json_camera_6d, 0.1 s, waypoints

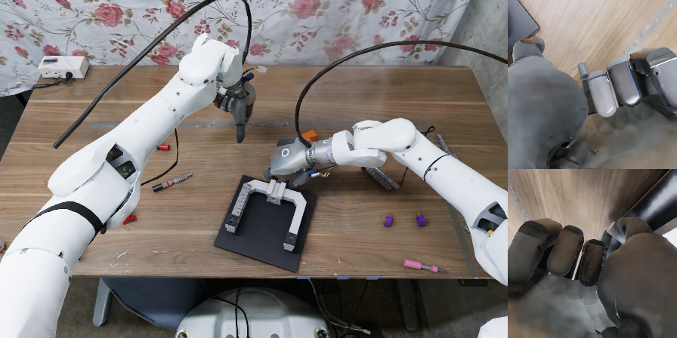R 71 33 976, -2 38 93, 86 48 -17, 13, tips -47 -142 236, -47 -164 236, -18 -133 139, 0 -134 138, 15 -145 126. L -43 -93 953, -27 82 50, -2 -52 85, 56, tips -68 131 222, -70 199 222, -27 150 121, -12 153 121, 8 162 108. Camera 866, 0 -55 -84
{"right": {"position": [0.071, 0.033, 0.976], "rotation": [0.507, -0.795, 0.333, 0.862, 0.477, -0.175], "gripper": 0.013, "thumb": [-0.047, -0.142, 0.236], "index": [-0.047, -0.164, 0.236], "middle": [-0.018, -0.133, 0.139], "ring": [0.000, -0.134, 0.138], "little": [0.015, -0.145, 0.126]}, "left": {"position": [-0.043, -0.093, 0.953], "rotation": [-0.963, -0.221, -0.152, -0.015, -0.521, 0.853], "gripper": 0.056, "thumb": [-0.068, 0.131, 0.222], "index": [-0.070, 0.199, 0.222], "middle": [-0.027, 0.150, 0.121], "ring": [-0.012, 0.153, 0.121], "little": [0.008, 0.162, 0.108]}}

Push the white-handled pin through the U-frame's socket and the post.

{"right": {"position": [0.070, 0.035, 0.977], "rotation": [0.499, -0.790, 0.356, 0.866, 0.465, -0.183], "gripper": 0.000, "thumb": [-0.047, -0.142, 0.236], "index": [-0.047, -0.164, 0.236], "middle": [-0.018, -0.133, 0.139], "ring": [0.000, -0.134, 0.138], "little": [0.015, -0.145, 0.126]}, "left": {"position": [-0.042, -0.094, 0.953], "rotation": [-0.963, -0.223, -0.153, -0.014, -0.522, 0.853], "gripper": 0.058, "thumb": [-0.068, 0.132, 0.222], "index": [-0.069, 0.198, 0.222], "middle": [-0.027, 0.150, 0.121], "ring": [-0.012, 0.153, 0.121], "little": [0.008, 0.162, 0.108]}}
